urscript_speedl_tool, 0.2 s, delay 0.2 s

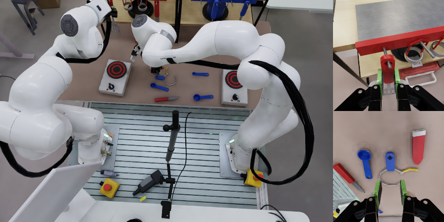R -28 1047 636, 18 98 -3, 17 0 98, 37. L -253 815 821, 21 56 80, 97 -1 -24, 22. Camera 1130, 1 93 36, 100 -1 0

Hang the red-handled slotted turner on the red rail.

speedl(in_tool([0.000, 0.000, 0.000, 0.00, 0.00, 0.00]), a=5) # right
rq_move(147) # right
speedl(in_tool([0.005, -0.006, 0.033, 0.01, 0.14, 0.00]), a=5) # left
rq_move(254) # left
